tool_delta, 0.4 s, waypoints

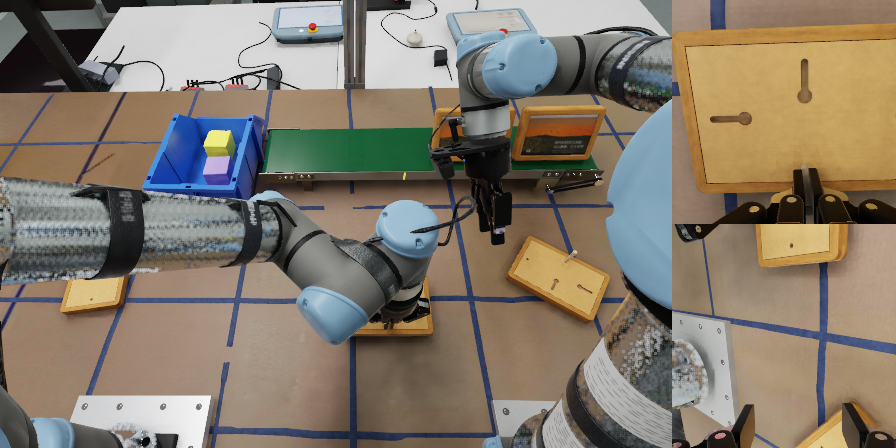R 262 596 374, 16 80 -58, 2 59 81, 61. L 72 694 245, 0 100 0, 100 0 -1, 7. Camera 746, -3 83 56, 100 4 0

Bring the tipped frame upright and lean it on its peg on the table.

R535495504500500500501 L480499489499549500493
